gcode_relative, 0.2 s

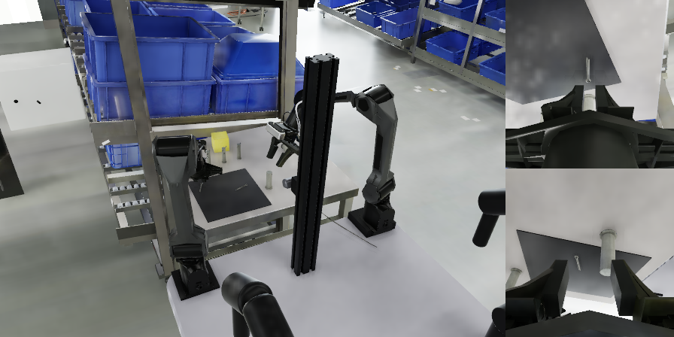R 274 -77 91, -3 48 -87, -97 -23 -9, 41. L 341 174 34, 51 -22 -83, 40 92 0, 15. Camera -811 448 870, 77 -31 -56, -38 -93 0

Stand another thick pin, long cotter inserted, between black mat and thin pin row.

T1 G91 G1 X-1.3 Y0.4 Z-1.4 A1.1 B-0.3 C1.2 S41.3
T2 G91 G1 X0.0 Y0.0 Z0.0 A-0.1 B0.1 C0.1 S16.0
